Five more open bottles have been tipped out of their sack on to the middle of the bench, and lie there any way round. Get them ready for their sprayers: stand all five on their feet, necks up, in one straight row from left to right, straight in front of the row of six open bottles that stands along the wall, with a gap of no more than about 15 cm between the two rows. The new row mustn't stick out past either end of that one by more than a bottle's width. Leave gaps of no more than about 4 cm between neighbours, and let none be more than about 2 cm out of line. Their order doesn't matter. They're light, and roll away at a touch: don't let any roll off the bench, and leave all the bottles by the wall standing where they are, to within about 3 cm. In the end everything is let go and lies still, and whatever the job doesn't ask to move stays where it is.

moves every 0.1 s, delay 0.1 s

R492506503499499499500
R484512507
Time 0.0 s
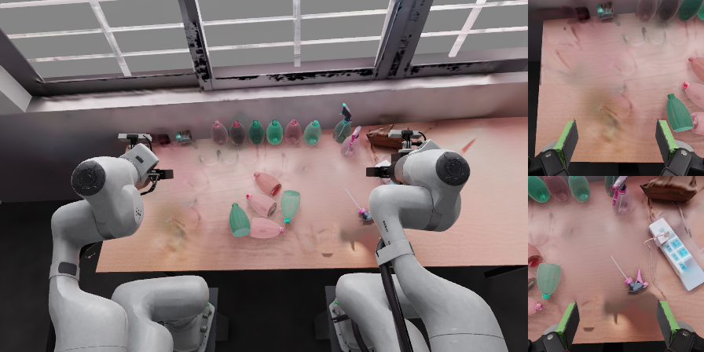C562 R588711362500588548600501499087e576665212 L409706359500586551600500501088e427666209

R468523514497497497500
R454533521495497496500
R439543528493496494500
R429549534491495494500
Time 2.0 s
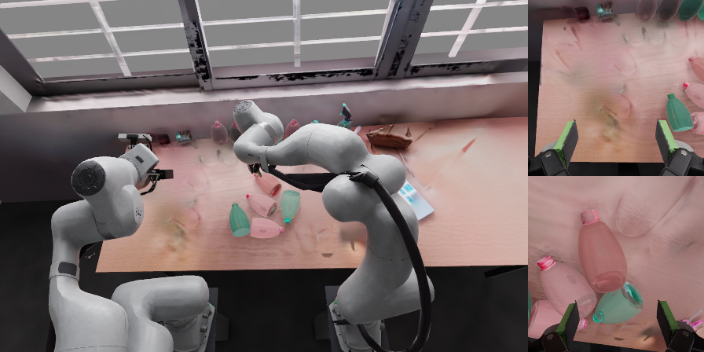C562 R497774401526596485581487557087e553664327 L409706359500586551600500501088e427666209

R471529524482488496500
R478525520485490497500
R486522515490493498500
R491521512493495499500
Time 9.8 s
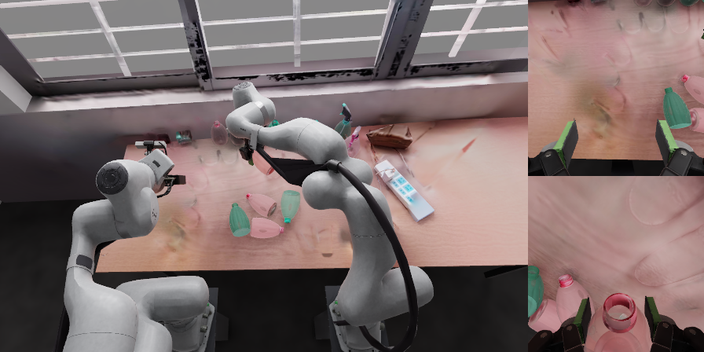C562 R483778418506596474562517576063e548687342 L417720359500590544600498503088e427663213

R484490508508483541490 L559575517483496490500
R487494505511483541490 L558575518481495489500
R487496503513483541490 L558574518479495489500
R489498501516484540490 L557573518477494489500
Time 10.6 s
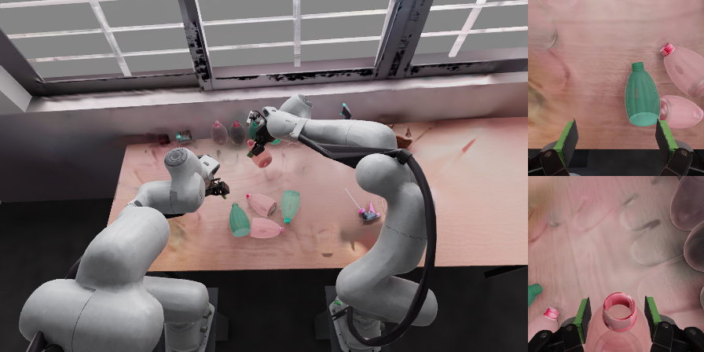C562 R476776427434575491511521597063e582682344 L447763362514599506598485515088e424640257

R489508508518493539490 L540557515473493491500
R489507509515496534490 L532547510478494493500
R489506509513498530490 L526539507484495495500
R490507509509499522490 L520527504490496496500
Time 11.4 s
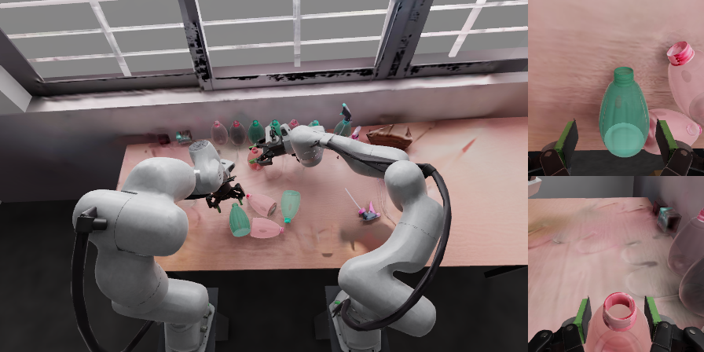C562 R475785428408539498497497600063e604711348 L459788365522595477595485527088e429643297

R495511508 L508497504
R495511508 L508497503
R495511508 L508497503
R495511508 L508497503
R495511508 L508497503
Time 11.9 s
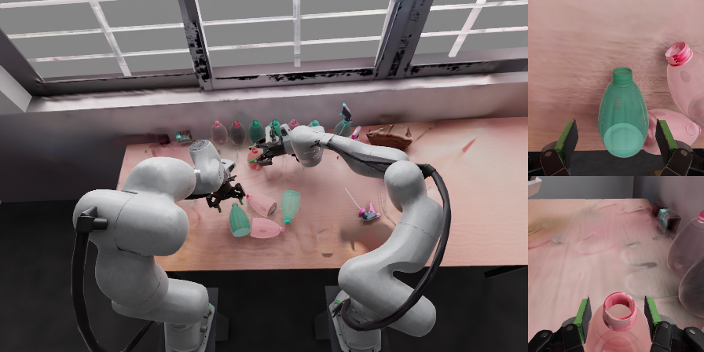C562 R475785428408539498497497600063e604712349 L460788365522595477595485527088e429643297

R496511507 L508497502
R497511506 L507498502
R498510505 L504499501
R499510504 L502499500
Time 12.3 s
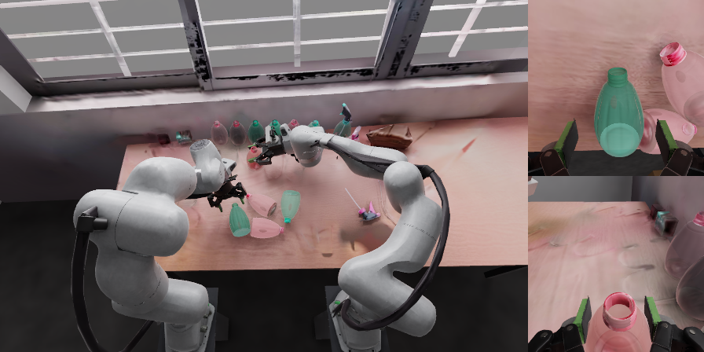C562 R474785429407537499497496600063e604714349 L461787365523595477595484527088e429643297

R499511503
R499511502
R499511502
R499511502
R499510502
R499510502
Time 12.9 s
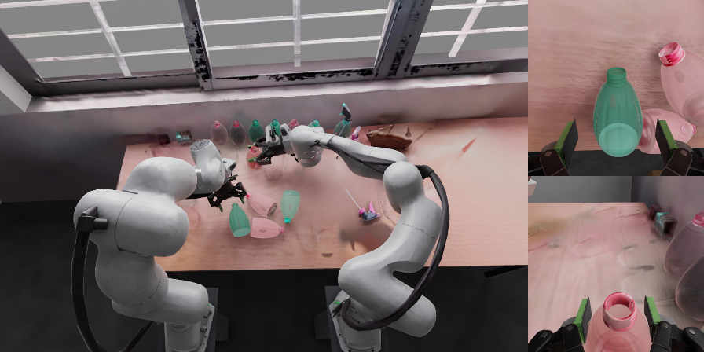C562 R474785429407537499498496600063e604714349 L461787365523595477595484528088e429643297

R499510502
R499510502
R500510502
R500510502
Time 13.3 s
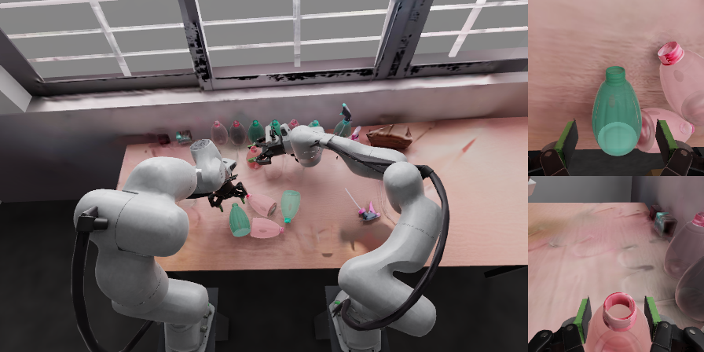C562 R474785429407537499498496600063e604714349 L462787365523594477595484528088e429643297

R500510502
R500510502
R500510502
R500510502501500499525 L502509498501500500500
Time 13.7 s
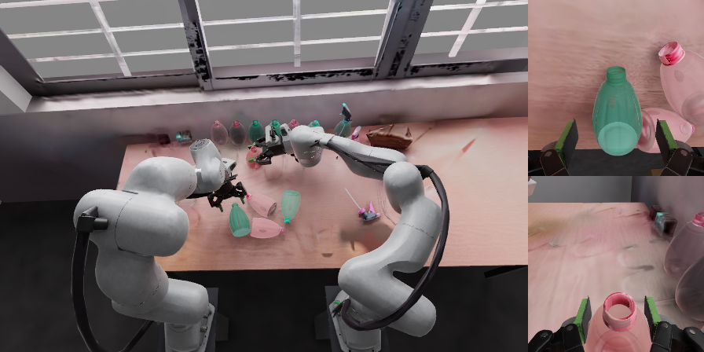C562 R474785429407537499498496600063e604715349 L461787365523594477595484528088e429643297

R500510502501500499525 L504517495502501501500
R501510502501500499525 L505526494
R501508502501500499517 L506533493503501501500
R506493502 L505536492503501501500
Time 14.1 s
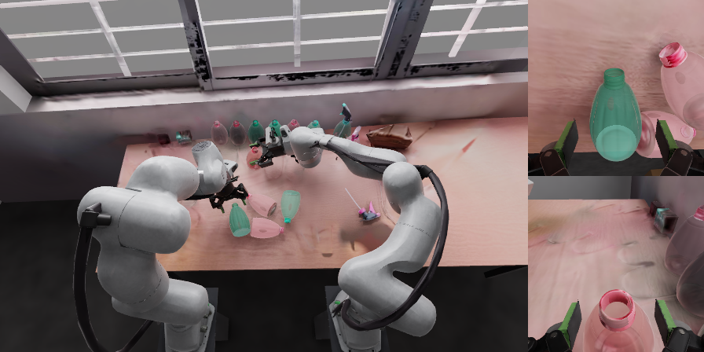C562 R474788429407537499498496600086e604715349 L463790365523594477594484529088e430644300

R512479503 L505535492503502500500
R528463500499500496500 L504530493503502500500
R543450495496500491500 L503525494503502500500
R560444481491500480500e521403470 L502519496503502500500
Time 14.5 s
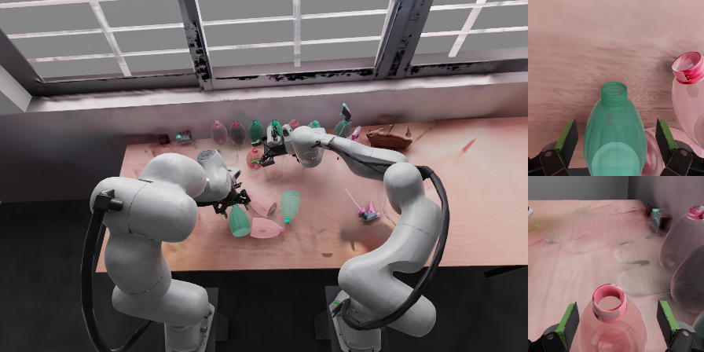C562 R477785432407537502500496600088e605713348 L465800363523595477594485530088e432647306

R572444466487499471500 L502514497503503500500
R579452453484501462500 L502509498503503499500
R582462446483502457500 L502506499503502499500
R583475442484505454500 L502504500503502499500
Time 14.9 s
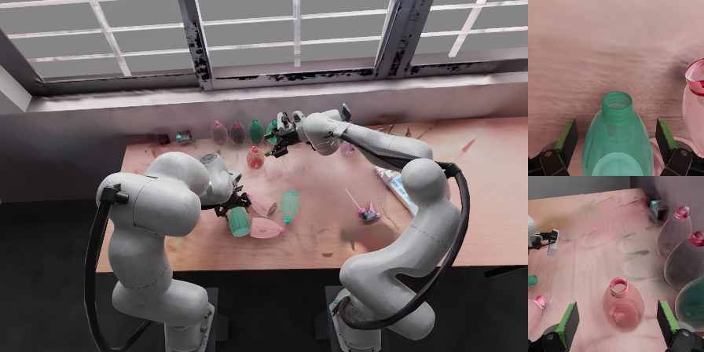C562 R493769428415552497501508600088e609691340 L465804362522595476594485530088e433649310

R583481443485507452500 L501504500504502500500
R574488449487508455500 L501503500504503500460
R565491456489509459500 L502504499503503499460
R551494466493508467500 L501503499503503499460
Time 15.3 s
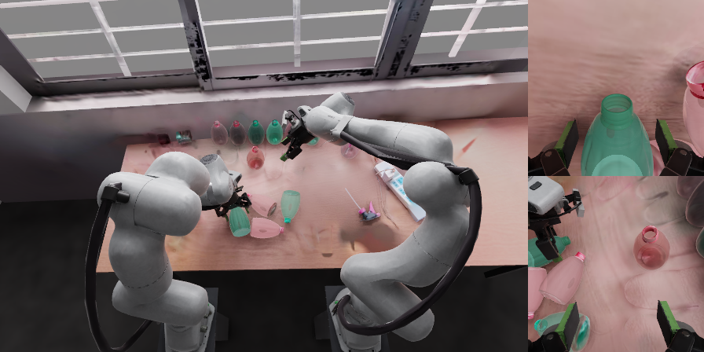C562 R512762414440579488510522597088e601663325 L465805362522595477594485530079e433649310

R540496474495507474500 L501503499503502499460
R528499482497504482500 L501504498503502500460
R521500488498503487500 L501504498503502500460
R516500491498502491500 L500495500503502500460
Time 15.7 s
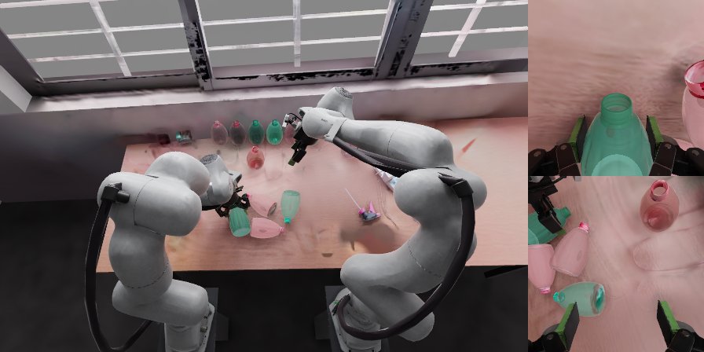C562 R520760408456589486519524595088e593654317 L465805362523595477594485530069e433649310

R513499493499502492500 L500486502503502500490
R512498493499502493500 L500467507503502500490
R511498493499502493500 L499449511503502500490
R511497493499502493500 L497435512502502500490
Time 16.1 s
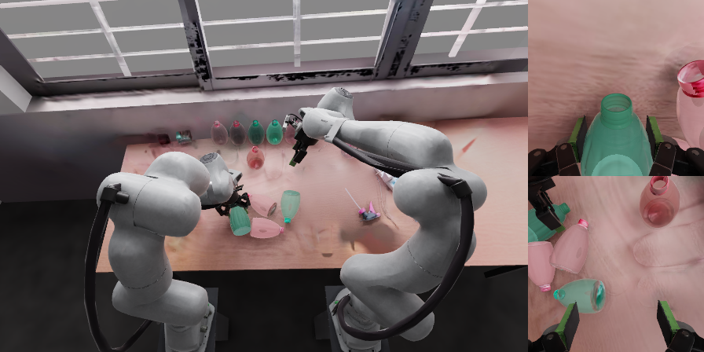C562 R521761408457589486520525595088e593654317 L466802364523595477594484530069e433648308

R511497493499501493500 L493429512502502501490
R510497493499501493500 L491440508502502502490
R510497493499501493500 L489455504502502503490
R510497494500501493500 L489475500502502503490
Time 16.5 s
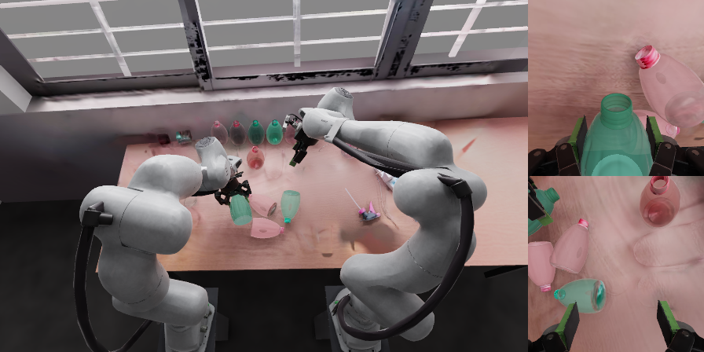C562 R521761408457589486520525595088e593654317 L468784368526594478594481529069e430644299

R510497494500501493500 L489488497501502504490
R510497494500501493500 L488496497501502504490
R510497494500501493500 L488498496500501504490
R510497494500502493500 L489497497501501503490
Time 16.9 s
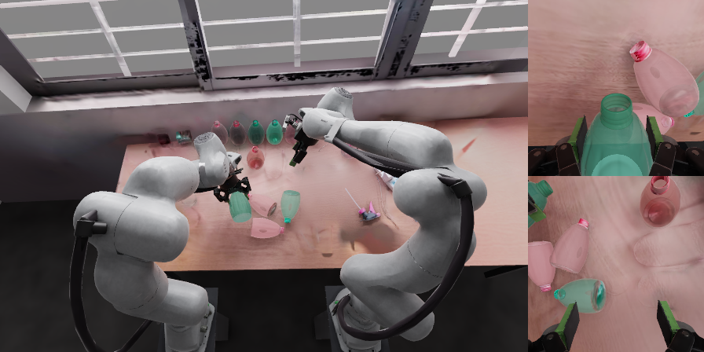C562 R521761407457589486520525595088e593654317 L468780369525594478594481529069e430642295

R509497494499502494500 L489497497501501503490
R508497495500501495500 L489497497501502503490
R507498496500501496500 L489497497501502503490
R506499496500500497500 L489497497501502503490
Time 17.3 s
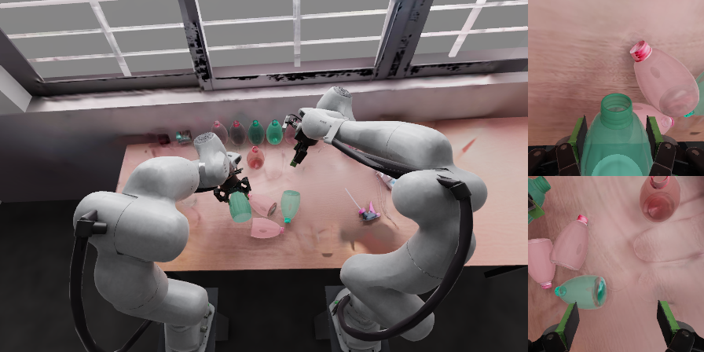C562 R522761407460590486522524595088e592653316 L468780369525594478594481529069e430642295

R506499497500501497500 L489497497501502503490
R505499497 L489497497501502503490
R505499497 L490497497
R505499497 L493497497
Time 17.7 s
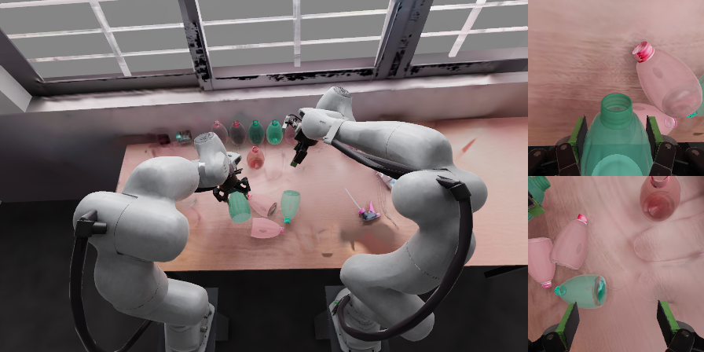C562 R522761407460591486522524595088e592653316 L467781369524595478595483527069e430642295

R505499497 L496497497
R505499498 L499498496
R505499498 L500499496
R505499498 L500500496
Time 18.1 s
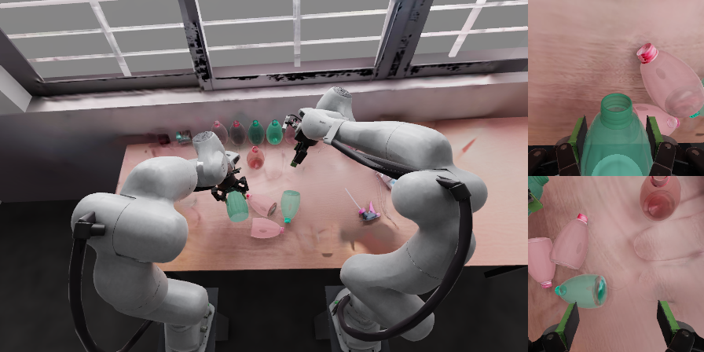C562 R522761406460591486522524594088e592652316 L465780369523595479595483527069e429642294

R504499498 L500500496
R504499498 L500500496
R503499498 L500500496
R503499498 L501500496
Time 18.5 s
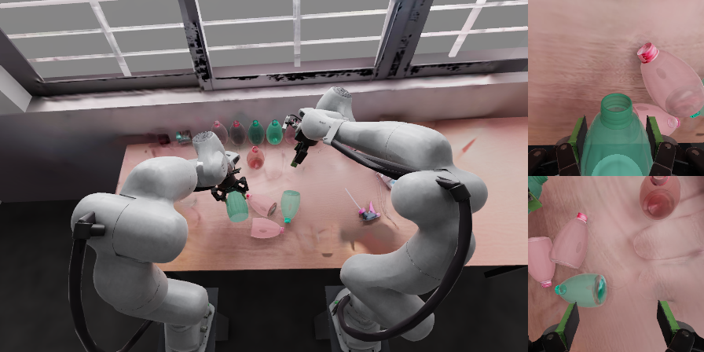C562 R522761406461591486522524594088e591652315 L465780369523595478595483527069e429642294

R503499498 L501500497
R503499499
R503499499
R503499499
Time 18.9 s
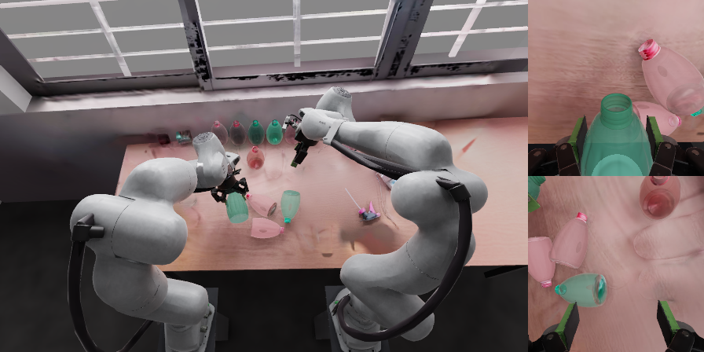C562 R522760406461591486523524594088e591652315 L465780368523595478595484527069e429642293

R503500498
R503500498
R503500499
R502499499
R502499499
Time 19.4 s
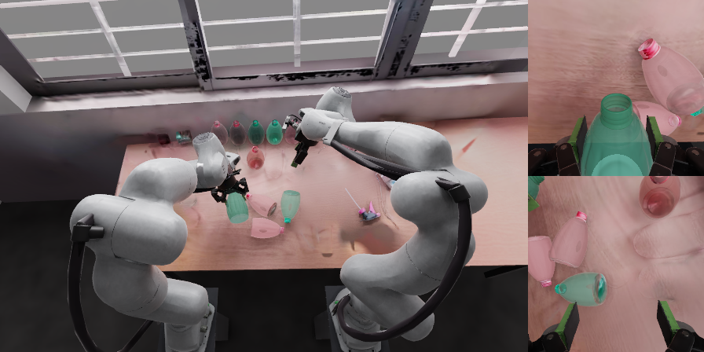C562 R523760406462591486523524594088e591652315 L465780368523595478595484527069e429642293

hold
hold
hold
hold
L500498510502502497490
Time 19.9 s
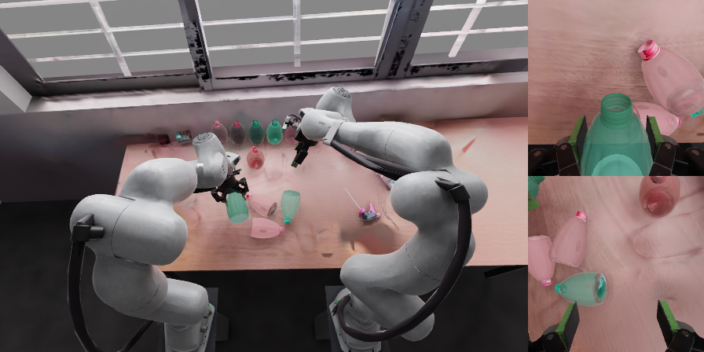C562 R523760406462591486523524594088e591652315 L465780368522595479595484527069e429642293

L500495519503505495490
L500491535507511489490
L501489549510515483490
L502489563514519478490
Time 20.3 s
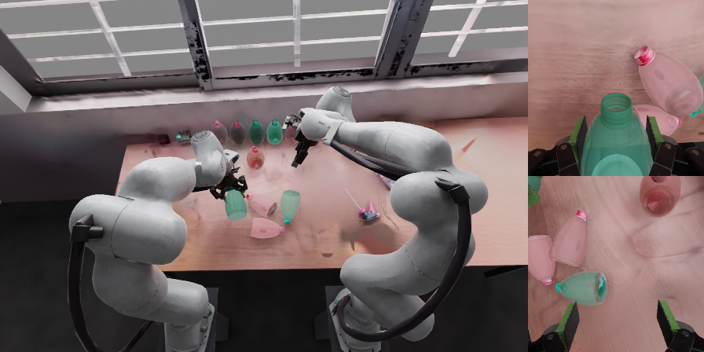C562 R523760406462592486523524594088e590651314 L464778372525595482596479520069e429642294

L503492570516522475490
L503497571518524474490
L505499570520526473490
L505500567522526473490
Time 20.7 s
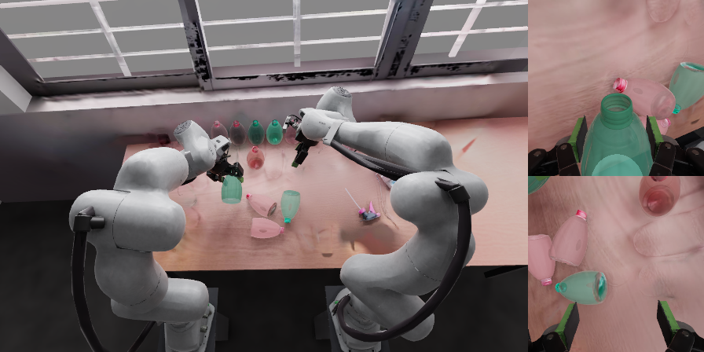C562 R523760406462592486523524594088e591651314 L463773389542590492590457494069e426644300

L506500565525526473490
L507499562528525473490
L507498560530524473490
L507498556532522474490
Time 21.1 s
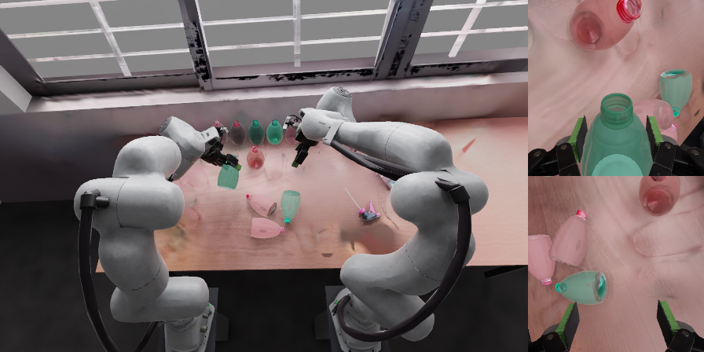C562 R523760406462592486523524594088e591651314 L462772405562579500572443459069e422649311

L506499554534521474490
L505501550537519474490
L504502548539518474490
L503506544542516475490
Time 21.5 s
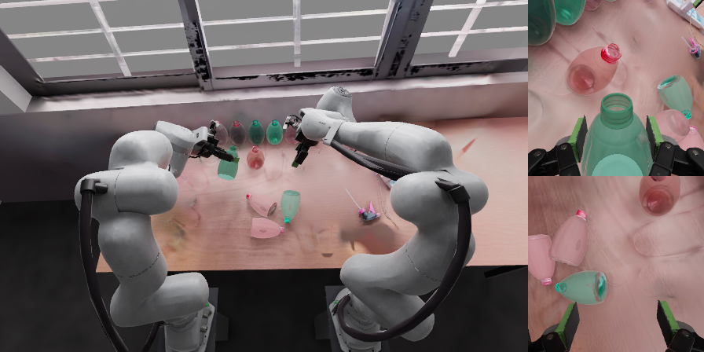C562 R523760406462592486523524594088e591651314 L463772416579561507546449428069e416656320

L502508542543514475490
L502511536541510477490
L502513532538507479490
L502515528532504482490
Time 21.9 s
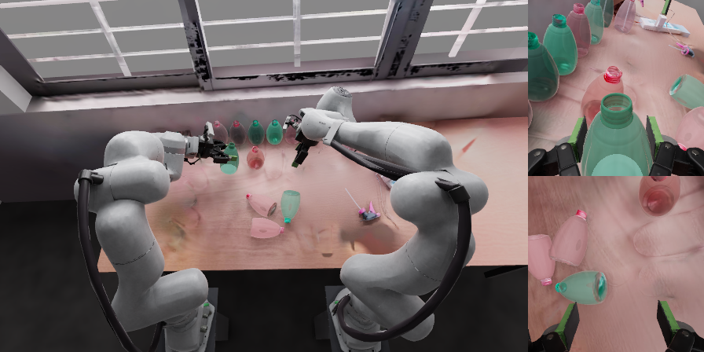C562 R523760406462592486523524594088e591651314 L462774423592538513524474406069e407665329

L502515525528502484490
L503517523520500488490
L503519522514499490490
L503517520509498493490
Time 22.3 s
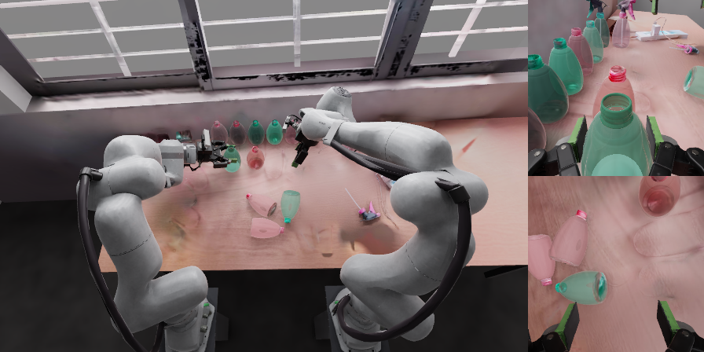C562 R523760406462592486523524594088e591651314 L463780426596524515517494402069e401674335

L503514518506498494490
L502510516505498494490
L502507514505498495490
L502505513504498495490
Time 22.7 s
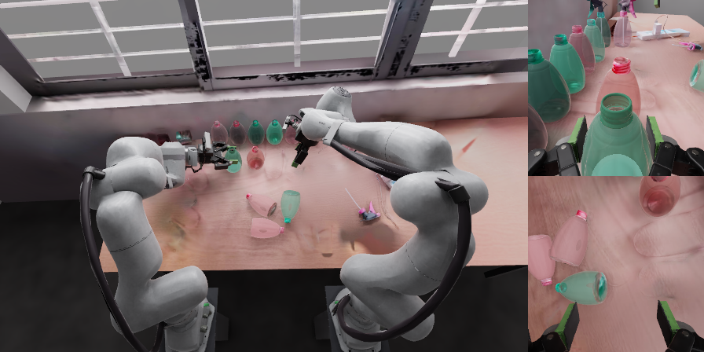C562 R523760406462592486523524594088e591651314 L463784428596522515517496402069e400679337

L502503512504498495490
L502502512504498495490
L502502512504498495490
L502502512504498495490
L502503512504498495490
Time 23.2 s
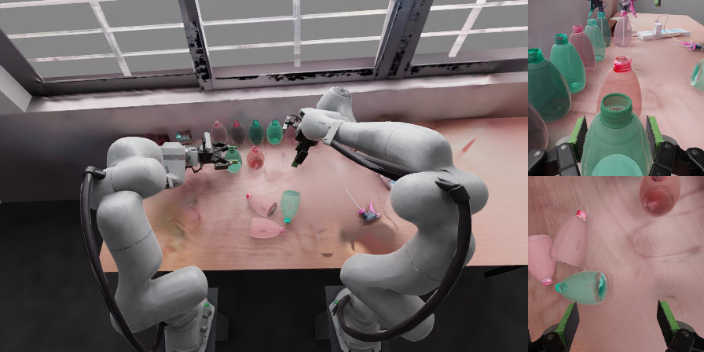C562 R523760406462592486523524594088e591651314 L463784428596522516517496402069e400680338

L501504510503498496490
L501504507502499497490
L500502505
L500500505
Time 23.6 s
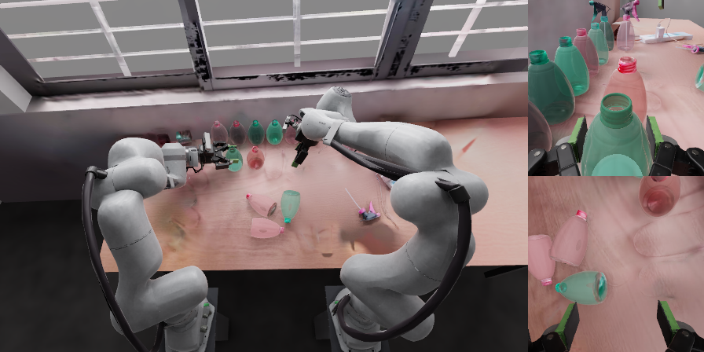C562 R523760406462592486523524594088e591651314 L464785430597519517518497402069e400682339

L500500504
L500500503
L500501503
L500501503
L500501503
L500501503
L500501503
L500501502
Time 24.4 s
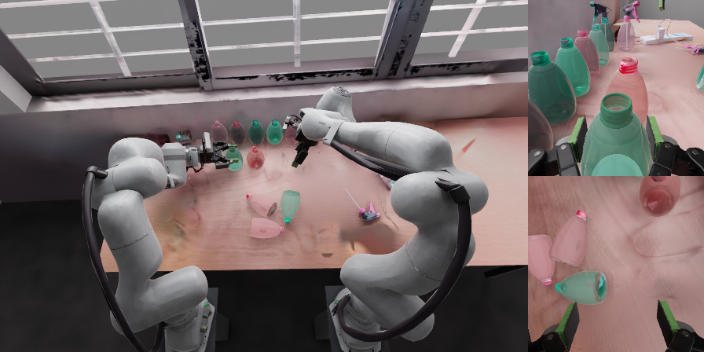C562 R523760406462592486523524594088e591651314 L464785430597518517518498402069e399683339

hold
hold
hold
hold
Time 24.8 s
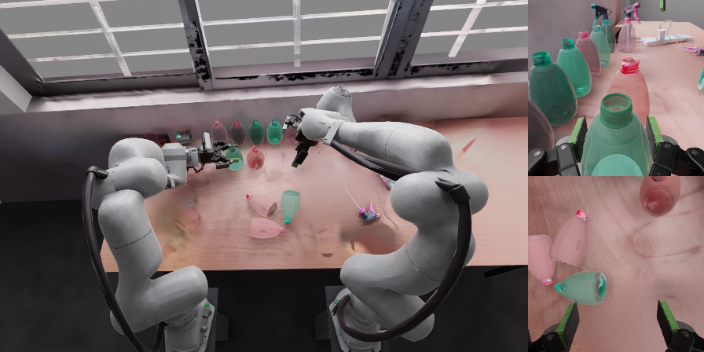C562 R523760406462592486523524594088e591651314 L464785431597517518518498402069e399683339

hold
L499500500500500501519
L499500500500500501519
L499500499500500501519
L499500499500500501514
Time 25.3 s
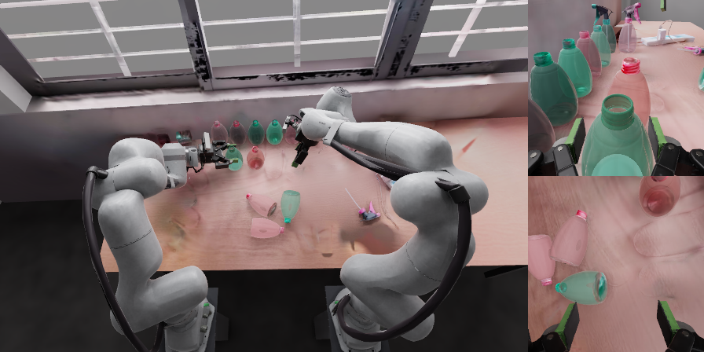C562 R523760406462592486523524594088e591651314 L463785431597517518518498402080e399683339

L493493497
L486485495
R492505496499500498500 L472475488496499504500
R485509492498500496500 L459466481492498508500
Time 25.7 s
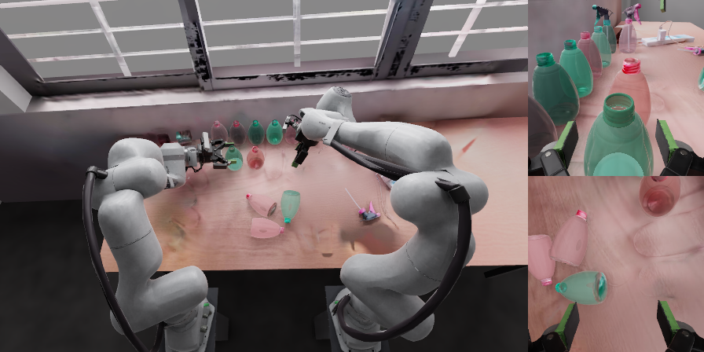C562 R523760406462592486523524594088e590651314 L462784431597517518519499402088e399682339

R469516485497502490500 L447462467483495515500
R456521480496503485500 L440462452477494521500
R443525476495504479500 L438466441473492525500
R435526474494505475500 L439471436472489528500
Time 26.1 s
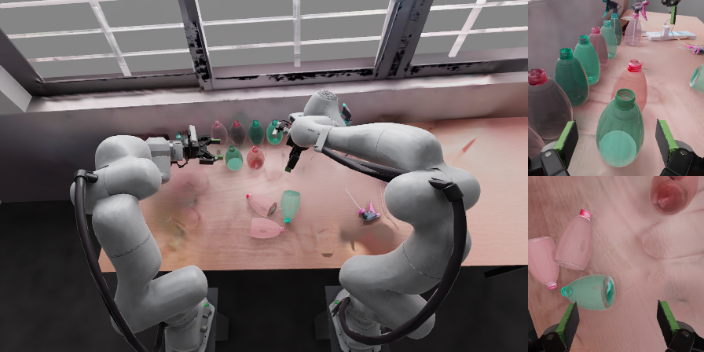C562 R515764400472594483526524593088e586652316 L446775429594529520524489404088e400671331

R433525477493507472500 L440477433472486529500
R434524481493508471500 L442483431473484529500
R439526486493509469500 L443487431475482529500
R443529489494509467500 L443489432476481529500
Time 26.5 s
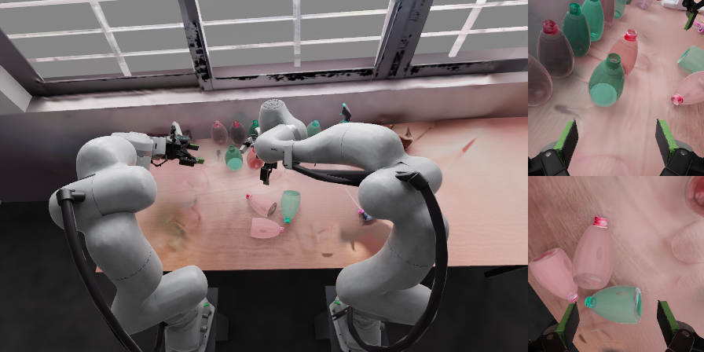C562 R497769389501597478538520590088e570657323 L426766415580557521541474413088e406653314

R450532492494509466500 L444490434478479529500
R455535494495509465500 L445490436479478529500
R465537498496509469500 L447490438482476530500
R474537500498508472500 L448491440484475530500
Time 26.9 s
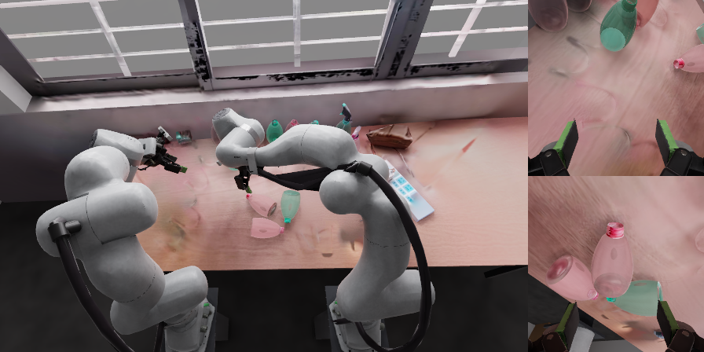C562 R483774382533590471549511587088e550672333 L408763400556580519565471429088e412644298

R485538502499506479500 L457492447487476528500
R493537502500505484500 L464492454490478525500
R498532502500504490500 L474494464494483520500
R501526502501503494500 L480495471497488516500
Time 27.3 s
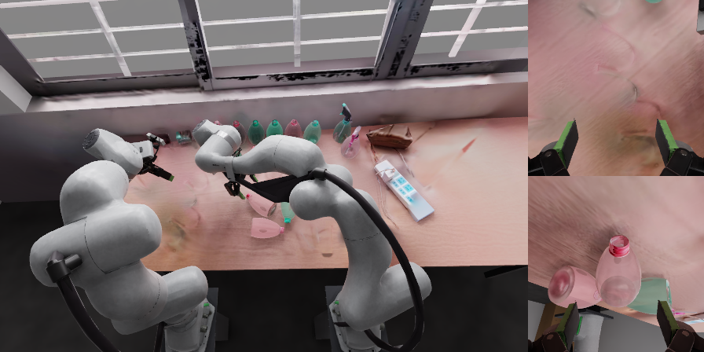C562 R480783381549580466554503584088e535689336 L394761388530594517585482450088e418640285

R500517502502502497500 L487497479499493511500
R499510502502501497500 L491498485499496508500
R497507502502501498500 L493499489500497507500
R497507501502500498500 L493499491500498506500
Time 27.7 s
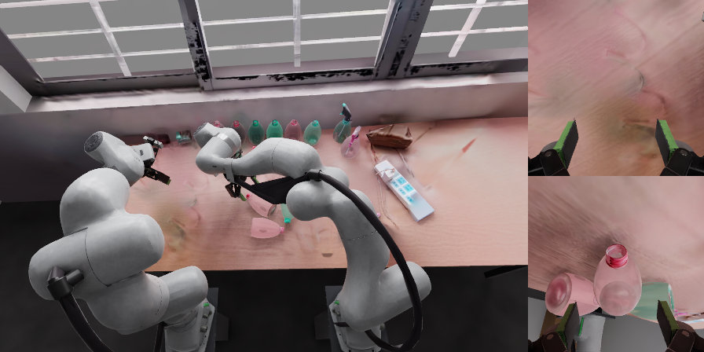C562 R480787381550579464556502583088e533693337 L392760384523596517589487456088e420639280

R498508500502500498500 L494499491500498506500
R498508500502500498500 L494498491500499506500
R498508500502500498500 L494498492500499506500
R498508500502500498500 L494498492500499506500
R498508500502500498500 L494498492500499506500
R498508500502500498500 L494498492500499506500
R498508500 L494498492500499506500
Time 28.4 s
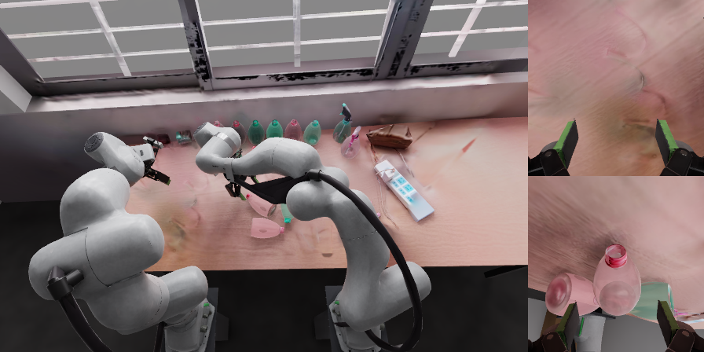C562 R480786381550579465556502583088e533693337 L391761384522596517589487457088e420639279

R498508500 L496497492500499505500
R498506500 L498497494500499503500
R497504501 L499498496
R498501502 L499499497
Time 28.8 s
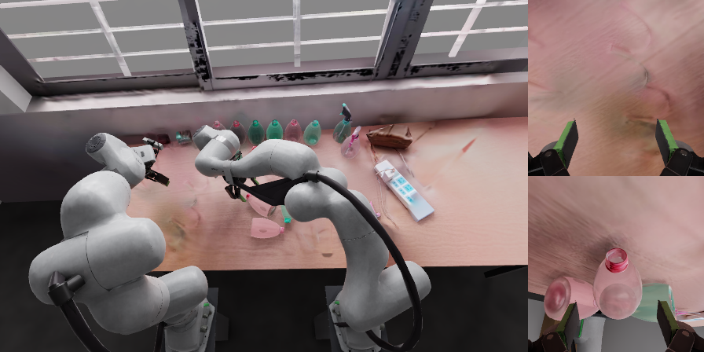C562 R480789381552578466556500583088e532694337 L390760383518597517590491457088e421639278

R498499503 L498500498
R498499503
R499499503
R499499502
R499499502
R499499502
